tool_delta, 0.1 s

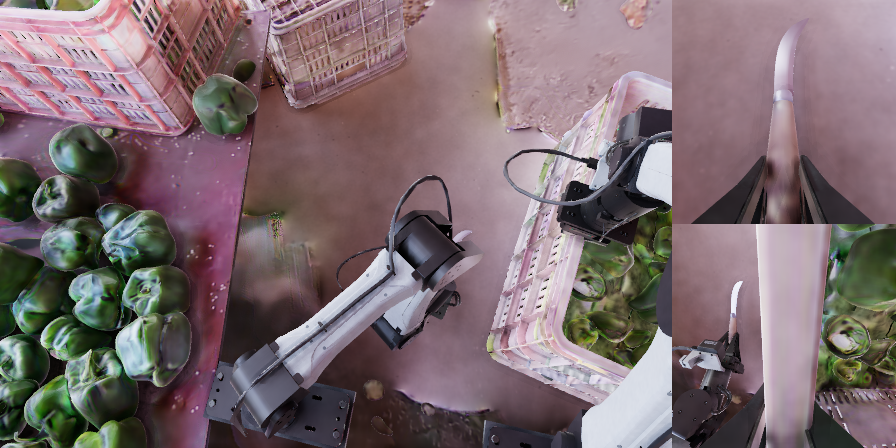R 269 734 299, -13 98 14, 91 17 -39, 16. L 67 1008 309, 32 72 61, 88 2 -48, 23. Camera 1062, -13 90 41, 99 15 0

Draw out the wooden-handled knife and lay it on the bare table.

R499499503500500500484 L499499498501499500477
